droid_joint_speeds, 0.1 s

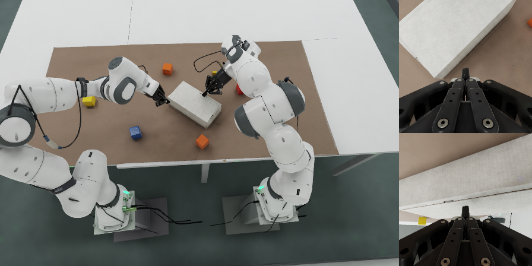R joints -111 -31 118 -114 74 90 43, 474 -76 92, -32 70 -65, -91 -41 0, 0. L joints 77 31 -107 -145 9 150 53, 424 119 112, 3 -48 -88, -100 -8 1, 0. Camera -234 -6 1111, 43 -3 -90, -5 -100 1

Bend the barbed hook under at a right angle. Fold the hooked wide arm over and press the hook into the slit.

[0.50, 0.58, -0.65, -0.11, -0.52, -0.04, 0.25, 0.54, 0.35, 0.28, -0.21, 0.33, 0.10, -0.66, 0.07, 0.54]
